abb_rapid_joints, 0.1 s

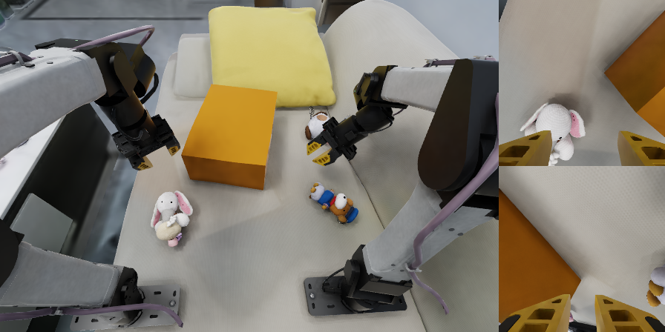R joints -11 101 69 -62 -33 33, 310 -194 88, 5 55 -83, -70 -58 -43, 16. L joints -9 85 71 -68 3 -40, 276 178 143, 11 -6 -99, 50 -86 11, 44. Camera -52 -1 559, 58 -4 -82, -5 -100 1
T_ROB_R: MoveAbsJ [-11.0,100.9,69.2,-61.9,-33.3,33.3], vmax, fine, tool0;
T_ROB_R: g_MoveTo 15.9;
T_ROB_L: MoveAbsJ [-9.3,85.5,70.5,-68.3,2.9,-39.6], vmax, fine, tool0;
T_ROB_L: g_MoveTo 44.4;

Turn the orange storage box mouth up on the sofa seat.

T_ROB_R: MoveAbsJ [-9.3,108.9,76.5,-64.9,-42.0,54.2], vmax, fine, tool0;
T_ROB_R: g_MoveTo 12.5;
T_ROB_L: MoveAbsJ [-4.4,100.0,86.7,-75.6,15.1,-52.9], vmax, fine, tool0;
T_ROB_L: g_MoveTo 33.3;
